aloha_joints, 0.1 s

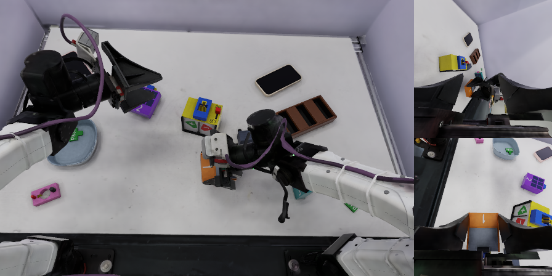R joints 37 85 39 5 -46 -42, 218 -9 88, -1 89 -45, 98 9 16, 72. L joints -7 82 45 24 46 -63, 355 117 226, 58 -80 -16, -17 -31 93, 95. Camera -2 8 698, 44 -3 -90, 0 -100 3
[-0.116, 1.429, 0.787, 0.415, 0.810, -1.092, 1.00, 0.640, 1.484, 0.684, 0.079, -0.798, -0.738, 0.76]

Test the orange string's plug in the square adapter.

[-0.116, 1.429, 0.787, 0.413, 0.810, -1.092, 1.00, 0.628, 1.553, 0.652, 0.129, -0.778, -0.627, 0.33]
